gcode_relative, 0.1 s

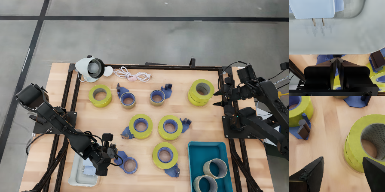R 94 -325 150, 11 61 -78, 99 -16 1, 49. L -182 175 62, -4 -42 -90, 100 -6 -1, 0. Camera -305 20 1040, 42 1 -91, 2 -100 0

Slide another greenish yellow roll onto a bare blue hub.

T1 G91 G1 X14.4 Y0.8 Z-0.9 A-0.2 B0.2 C-4.3 S48.3
